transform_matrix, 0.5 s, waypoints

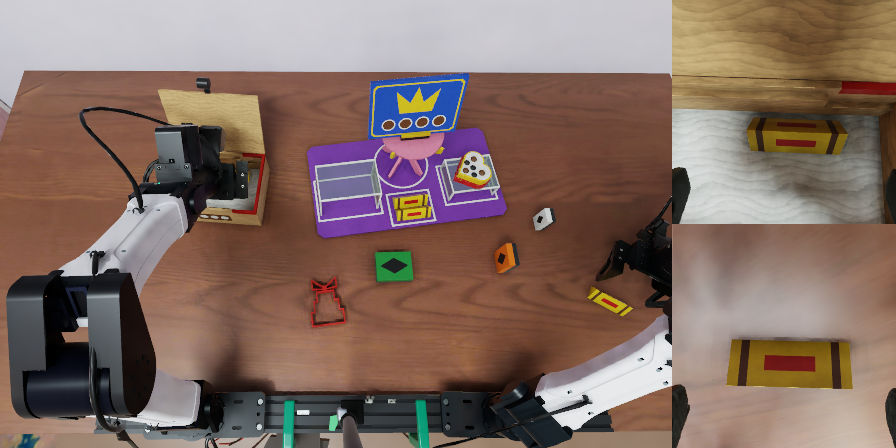R 218 -519 51, -22 14 -96, -51 -86 -1, 94. L 433 258 100, 61 -2 -79, -5 -100 -1, 93. Camera 67 36 793, 35 -1 -94, 0 -100 1
right matrix: 0.830 -0.512 -0.222 0.218 -0.492 -0.859 0.145 -0.519 -0.264 -0.011 -0.964 0.051; gripper: 0.094
left matrix: 0.789 -0.051 0.612 0.433 -0.048 -0.999 -0.021 0.258 0.612 -0.013 -0.791 0.100; gripper: 0.093

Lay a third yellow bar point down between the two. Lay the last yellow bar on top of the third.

right matrix: 0.829 -0.514 -0.222 0.218 -0.493 -0.858 0.145 -0.519 -0.265 -0.011 -0.964 0.051; gripper: 0.095
left matrix: 0.787 -0.082 0.611 0.434 -0.067 -0.997 -0.047 0.256 0.613 -0.005 -0.790 0.076; gripper: 0.094
